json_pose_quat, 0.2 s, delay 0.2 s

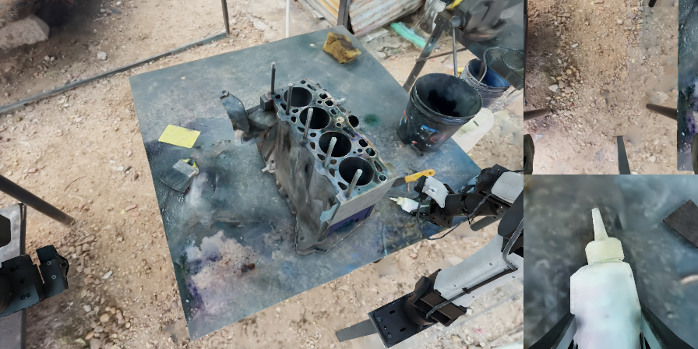R 224 -479 16, 50 33 -80, 64 -76 8, 39. L 281 364 306, 48 3 -88, 4 -100 -1, 98. Camera 47 69 773, 50 -20 -84, -37 -93 0
{"right": {"position": [0.224, -0.479, 0.016], "rotation": [0.069, -0.887, -0.336, -0.308], "gripper": 0.039}, "left": {"position": [0.281, 0.364, 0.306], "rotation": [0.011, -0.968, -0.018, -0.248], "gripper": 0.098}}

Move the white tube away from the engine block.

{"right": {"position": [0.224, -0.479, 0.017], "rotation": [0.074, -0.887, -0.325, -0.321], "gripper": 0.064}}
